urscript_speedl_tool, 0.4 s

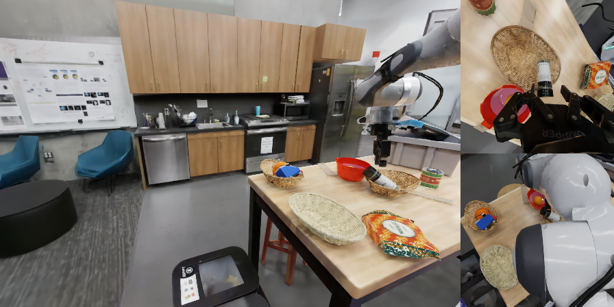R 603 291 689, -1 96 -26, -46 -24 -86, 69. Camera 414, 0 33 94, 100 1 0

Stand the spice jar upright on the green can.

speedl(in_tool([0.000, -0.004, 0.066, 0.02, -0.04, -0.07]), a=5)
rq_move(56)
